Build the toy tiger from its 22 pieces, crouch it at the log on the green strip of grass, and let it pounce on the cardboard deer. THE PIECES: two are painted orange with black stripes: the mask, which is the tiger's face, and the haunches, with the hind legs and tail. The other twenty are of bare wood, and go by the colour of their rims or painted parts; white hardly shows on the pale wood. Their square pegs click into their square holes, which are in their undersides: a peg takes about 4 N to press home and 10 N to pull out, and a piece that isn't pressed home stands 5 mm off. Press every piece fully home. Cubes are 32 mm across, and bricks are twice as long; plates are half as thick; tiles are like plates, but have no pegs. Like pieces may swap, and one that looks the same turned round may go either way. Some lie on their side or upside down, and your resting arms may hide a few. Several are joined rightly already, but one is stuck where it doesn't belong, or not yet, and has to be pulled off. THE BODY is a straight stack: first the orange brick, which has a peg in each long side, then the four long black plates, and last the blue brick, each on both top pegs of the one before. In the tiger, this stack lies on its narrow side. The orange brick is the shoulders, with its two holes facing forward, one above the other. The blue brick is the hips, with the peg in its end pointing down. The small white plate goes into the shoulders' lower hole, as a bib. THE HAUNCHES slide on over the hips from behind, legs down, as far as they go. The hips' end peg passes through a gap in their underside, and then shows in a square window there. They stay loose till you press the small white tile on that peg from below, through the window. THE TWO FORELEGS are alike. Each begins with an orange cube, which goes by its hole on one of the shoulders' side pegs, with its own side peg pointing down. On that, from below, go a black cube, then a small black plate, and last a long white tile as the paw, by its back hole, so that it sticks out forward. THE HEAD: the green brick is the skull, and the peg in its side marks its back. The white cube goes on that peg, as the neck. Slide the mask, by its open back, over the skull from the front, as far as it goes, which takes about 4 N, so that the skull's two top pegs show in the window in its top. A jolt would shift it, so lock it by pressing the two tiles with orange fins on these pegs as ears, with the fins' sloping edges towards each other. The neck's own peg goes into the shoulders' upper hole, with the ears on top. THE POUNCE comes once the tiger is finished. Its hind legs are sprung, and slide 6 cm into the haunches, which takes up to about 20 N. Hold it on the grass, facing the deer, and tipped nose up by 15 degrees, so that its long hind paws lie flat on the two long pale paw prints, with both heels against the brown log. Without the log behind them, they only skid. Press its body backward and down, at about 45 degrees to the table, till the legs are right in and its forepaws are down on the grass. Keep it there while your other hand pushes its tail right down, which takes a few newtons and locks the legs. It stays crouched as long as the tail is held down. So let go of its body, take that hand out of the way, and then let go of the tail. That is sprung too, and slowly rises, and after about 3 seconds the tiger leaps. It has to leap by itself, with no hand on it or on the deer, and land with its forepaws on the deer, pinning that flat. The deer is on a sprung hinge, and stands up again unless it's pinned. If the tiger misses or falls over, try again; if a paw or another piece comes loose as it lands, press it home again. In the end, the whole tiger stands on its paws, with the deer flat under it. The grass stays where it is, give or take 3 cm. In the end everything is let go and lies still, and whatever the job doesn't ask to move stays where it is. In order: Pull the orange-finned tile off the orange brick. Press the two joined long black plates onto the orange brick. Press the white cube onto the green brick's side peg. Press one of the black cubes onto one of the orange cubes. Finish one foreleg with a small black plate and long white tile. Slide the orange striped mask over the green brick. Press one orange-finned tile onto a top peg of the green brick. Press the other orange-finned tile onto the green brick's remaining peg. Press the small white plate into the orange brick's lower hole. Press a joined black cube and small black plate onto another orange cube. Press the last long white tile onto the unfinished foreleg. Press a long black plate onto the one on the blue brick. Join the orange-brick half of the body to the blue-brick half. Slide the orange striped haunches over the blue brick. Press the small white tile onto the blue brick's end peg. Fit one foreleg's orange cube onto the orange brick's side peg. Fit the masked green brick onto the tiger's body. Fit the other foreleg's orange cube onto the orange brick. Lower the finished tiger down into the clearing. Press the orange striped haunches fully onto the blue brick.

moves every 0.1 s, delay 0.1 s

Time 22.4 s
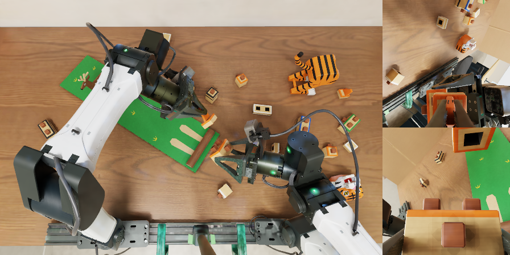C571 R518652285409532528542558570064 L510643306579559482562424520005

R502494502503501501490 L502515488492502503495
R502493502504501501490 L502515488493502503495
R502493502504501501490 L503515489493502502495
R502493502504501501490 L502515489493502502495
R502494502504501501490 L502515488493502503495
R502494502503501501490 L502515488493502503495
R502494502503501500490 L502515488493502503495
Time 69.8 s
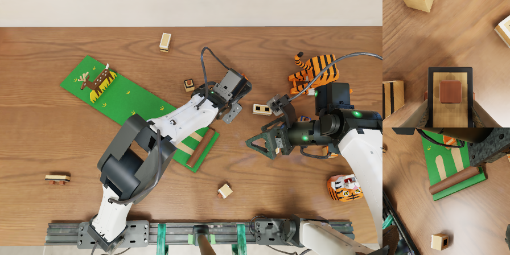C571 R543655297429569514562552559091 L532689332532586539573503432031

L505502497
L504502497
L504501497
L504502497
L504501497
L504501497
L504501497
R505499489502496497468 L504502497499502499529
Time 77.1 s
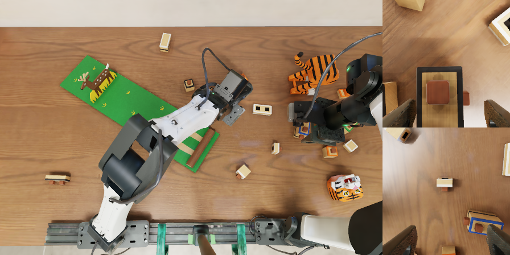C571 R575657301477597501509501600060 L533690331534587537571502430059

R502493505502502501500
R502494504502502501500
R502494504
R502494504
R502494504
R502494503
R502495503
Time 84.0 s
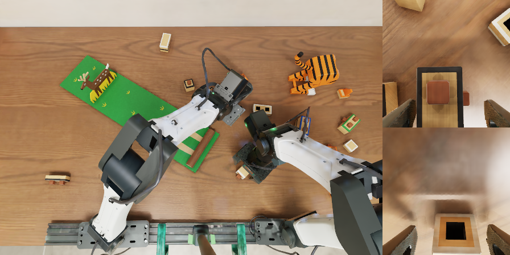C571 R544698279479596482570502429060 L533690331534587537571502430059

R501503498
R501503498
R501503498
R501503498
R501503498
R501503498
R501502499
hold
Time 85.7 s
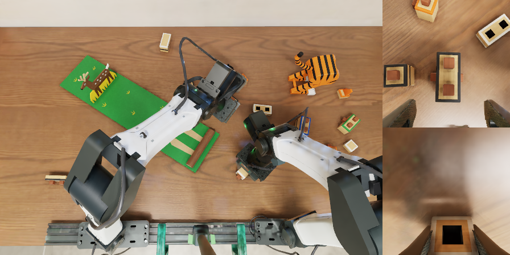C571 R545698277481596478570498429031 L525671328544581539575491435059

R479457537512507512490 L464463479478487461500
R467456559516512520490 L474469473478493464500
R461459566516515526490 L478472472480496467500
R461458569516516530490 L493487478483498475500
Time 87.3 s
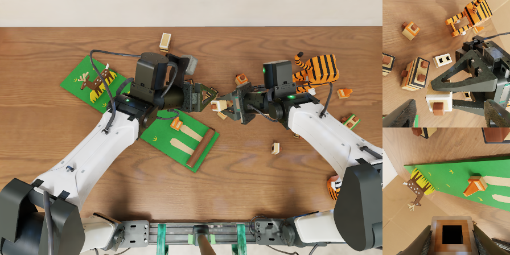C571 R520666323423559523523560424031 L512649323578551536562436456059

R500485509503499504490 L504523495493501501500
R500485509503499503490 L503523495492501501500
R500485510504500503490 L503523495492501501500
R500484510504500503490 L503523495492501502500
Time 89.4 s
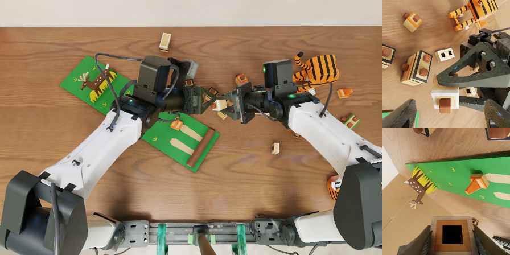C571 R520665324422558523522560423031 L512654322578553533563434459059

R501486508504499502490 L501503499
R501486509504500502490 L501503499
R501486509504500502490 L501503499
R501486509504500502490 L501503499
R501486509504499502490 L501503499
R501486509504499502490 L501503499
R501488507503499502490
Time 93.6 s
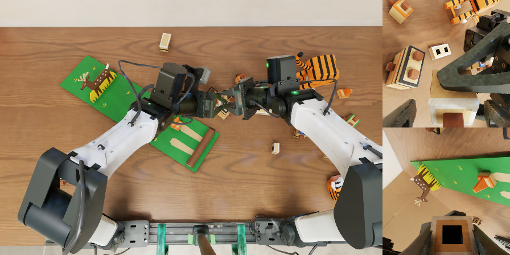C571 R521662326421556524522563426031 L521662322580552529559430460059

R498499500 L502496508502498500500
R498499500 L502495508502498500500
R498499500 L502495507503498500500
R498499500 L502495507503498500500
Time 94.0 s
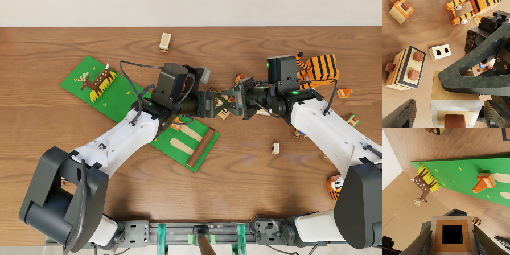C571 R521662326421556524522563426031 L521662322580552529560430461059

R498499500 L502495507503498500500
L502495507
L502495507
L502495507
L502496507
L502496507
L501496506
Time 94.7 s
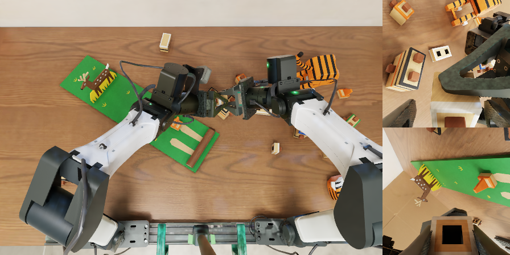C571 R521662326421556525522564426031 L522662323580552530560430461059

L501495505
L501495505
L501495505
L501495505
L501495505
L501495505
L501495505
L501495504
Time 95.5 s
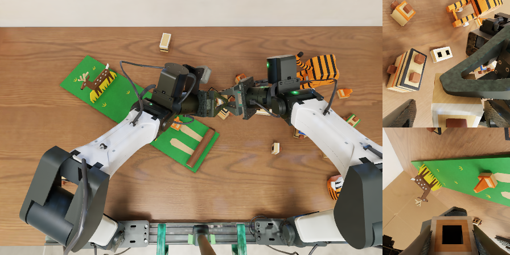C571 R521662326421556525522563426031 L522662323580552531561431461059

L501495504
L501495504
L501495504
L501495504
L501495504
L501495503
L501496502
L500498501
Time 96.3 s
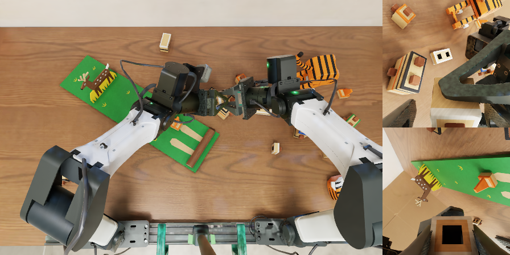C571 R521662326421556525522563426031 L522661324580552532561431460059

hold
hold
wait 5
L500499500500500500460
L500499500500500500460
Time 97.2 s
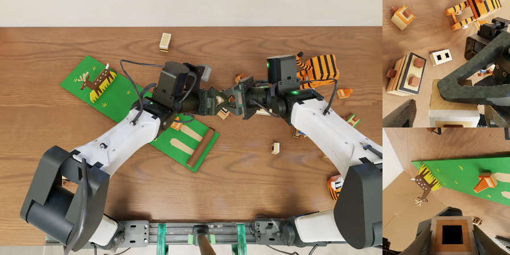C571 R521662326421556525522563426031 L522661324580551532560431460048

L500499500500500500462
L499500500500500501469
L499500501500500501469
L499500501500500500469
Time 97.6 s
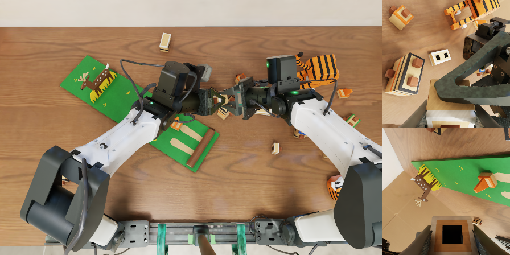C571 R521662326421556525522563426031 L522661324580551532560431460031

hold
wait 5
R500500500500500500529
R500500500500500500529
R500500500500500500523
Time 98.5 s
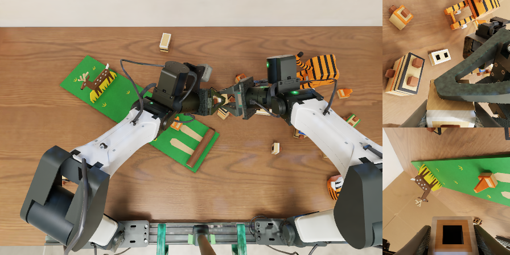C571 R521662326421556525522563426058 L522661324580551531560431460031

hold
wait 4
R509494497
R518488494
R536483499507498497500
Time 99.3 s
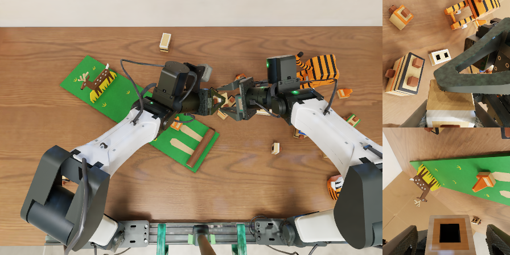C571 R521662325421557523522561424059 L522661324580551531560431460031

R551476507516497494500
R562481520528491486500
R567491528535486480500
R571503529537481474532
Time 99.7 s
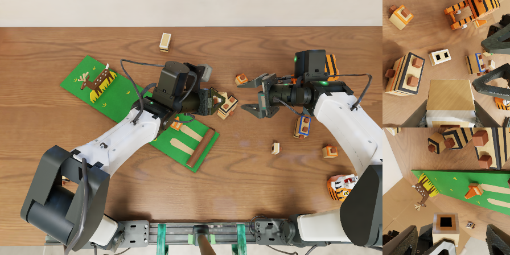C571 R538658328425560528527566430059 L522661324580551531560431460031

R575518526534480470532
R578525519531478468515
R579524515530476467500
R581522508528474467500
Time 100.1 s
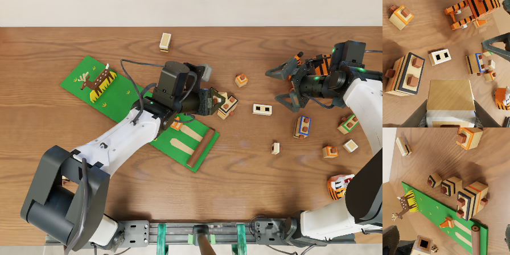C571 R563661337436567538554574460091 L522661324580551531560431460031

R581523503525472466500
R581524496522470466500
R579524491521469467500
R578524484519468468500
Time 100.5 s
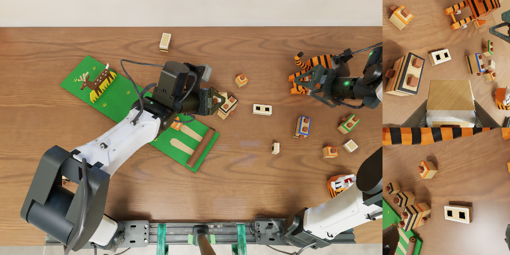C571 R590666339449575541580559491091 L522661324580551531560431460031

R577524479517467469500
R575525473514465470500
R573525468513464471500
R566525464511464474500
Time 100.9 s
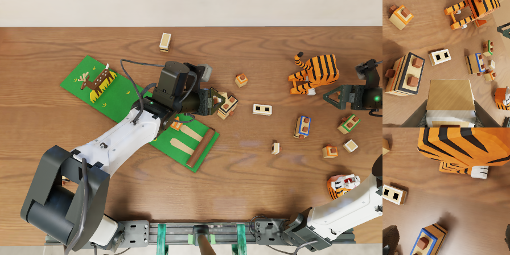C571 R615671333459582541591533524091 L522661324580551531560431460031

R561524462510465477500
R551522464508467480500
R543522465507469482500
R526525475505475487500
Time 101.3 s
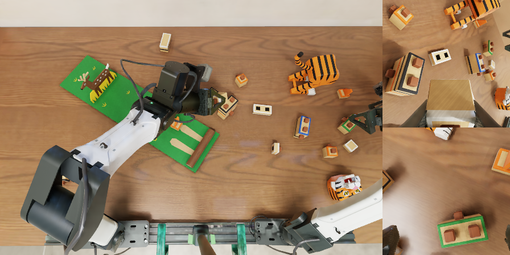C571 R635677322466586539584509553091 L522661324580551531560431460031

R514529485503481491500
R501528494501488496500
R495527498499494499500
R491522495497497502500
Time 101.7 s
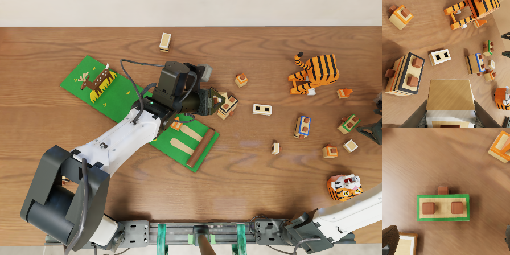C571 R641682319470587538574496567091 L522661324580551531560431460031

R490519492496499504500
R490517492496499504500
R490516492496499504500
R490516492496500504500
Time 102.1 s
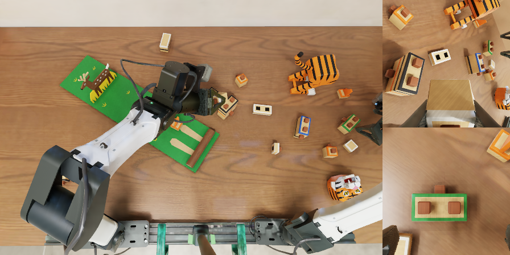C571 R641683320470587539573495568091 L522661324580551531560431460031

R490516492496500504500
R490515492496500505500
R491514492496500504500
R491514493496500504500
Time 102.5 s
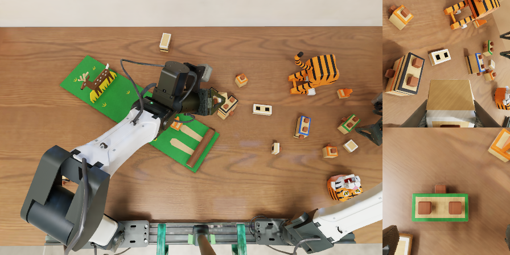C571 R641683319470587539573495568091 L522661324580551531560431460031

R491514493496500504500
R491514493496500504500
R491514493496500504500
R491514493496500504500
R492513494496500504500
R494509496497500503500
R496504498
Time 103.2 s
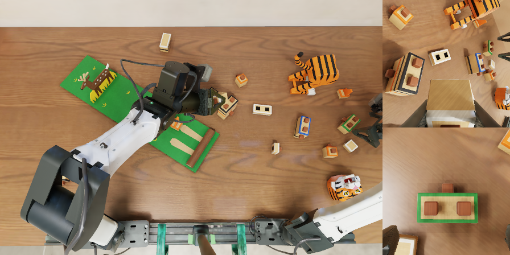C571 R640686318468588536573498568091 L522661324580551531560431460031

R497501498
R497501499
R498501499
R498501499
R498501499
R498501499
R498501499
R498501499
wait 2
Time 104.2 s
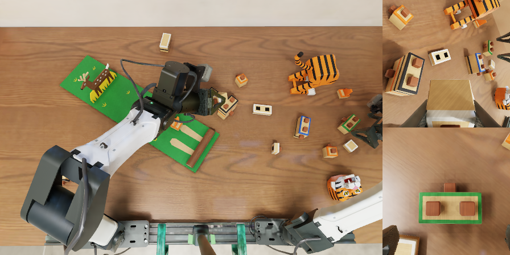C571 R639687318467588536573499568091 L522661324580551531560431460031

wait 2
R497506504
R494514507500500498500
R491520509
R489522509
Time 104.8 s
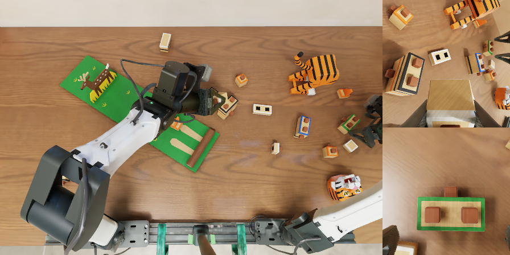C571 R638690319468588536572498569091 L522661324580551531560431460031

R493518507
R495516505
R498509502
R500504501
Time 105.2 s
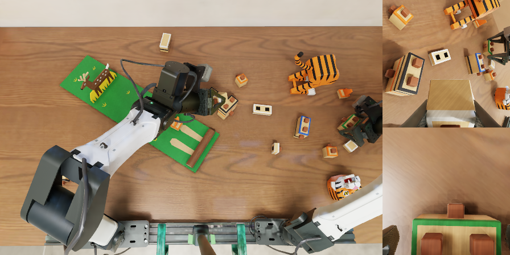C571 R635695321468588535572498569091 L522661324580551531560431460031

hold
R501501501
R502501501
R502501501
R502501501
R501501501
R502501501
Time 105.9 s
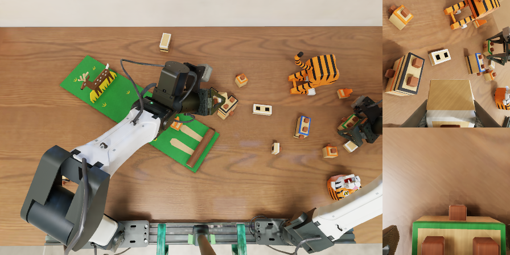C571 R635696321468588535572499569091 L522661324580551531560431460031

hold
hold
R501500501500501500460 L495505498497500503490
R501500501500501500460 L490510497495501506490
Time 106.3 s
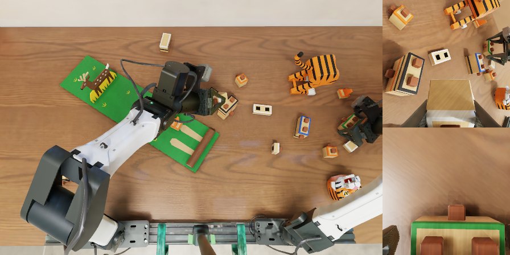C571 R635696321468588535573499569070 L522661323580552530561431461031

R501500501500501500460 L482516494492503509490
R501500501501501500460 L475519493490504511490
R501489501500501500460 L468519489488506512490
R501477500500501500460 L466517485487508512490
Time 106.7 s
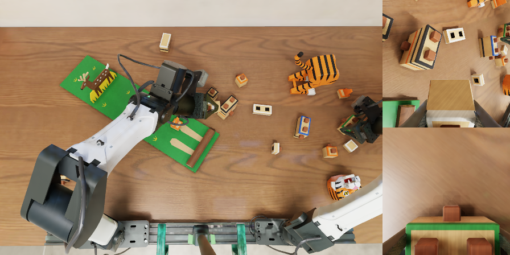C571 R635696321468588535573499569063 L514668318572567517569434471031

R492456504503499500490 L466510481487509509490
R485435509506498498490 L467506479487509507490
R474417515511496495490 L471500477487509504490
R463407518515495494490 L474497477487509502490
